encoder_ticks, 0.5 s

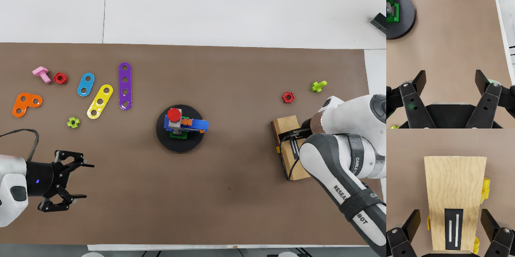R joints 27 8 -25 -124 6 129 -12, 543 -371 68, -4 2 -100, 20 -98 -3, 88. L joints 2 -21 -7 -135 -29 104 106, 398 293 204, -13 -43 -90, -99 15 7, 79. Camera 459 9 765, 16 -2 -99, 0 -100 2
2352,2136,1766,642,2113,3511,1912,88,2070,1809,1971,509,1724,3231,3257,79

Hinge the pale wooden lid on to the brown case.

2323,2018,1754,722,2151,3330,1873,88,2070,1809,1971,509,1724,3231,3257,79
